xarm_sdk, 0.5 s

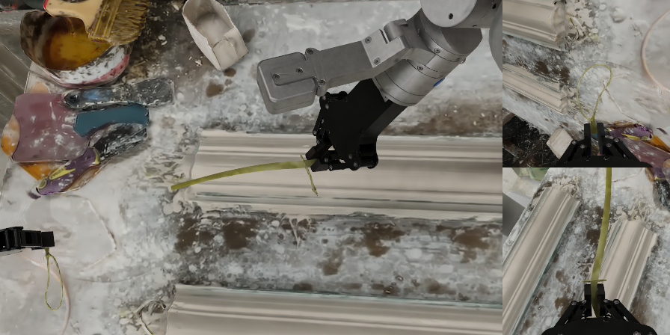R 407 -143 169, -28 58 -77, 90 43 0, 7. L 312 189 128, 29 -47 -84, -7 86 -51, 8. Camera 150 -231 866, 32 22 -92, 9 -98 -20
right.set_servo_cartesian([406.9, -142.9, 169.4, -179.9, -39.8, 115.5])
right.set_gripper_position(90)
left.set_servo_cartesian([312.3, 188.8, 128.2, -148.9, 12.3, -168.0])
left.set_gripper_position(96)

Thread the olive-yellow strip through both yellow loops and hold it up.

right.set_servo_cartesian([406.6, -142.9, 169.3, -179.8, -39.8, 115.5])
right.set_gripper_position(35)
left.set_servo_cartesian([314.6, 171.1, 136.6, -138.1, 2.1, -150.4])
left.set_gripper_position(45)
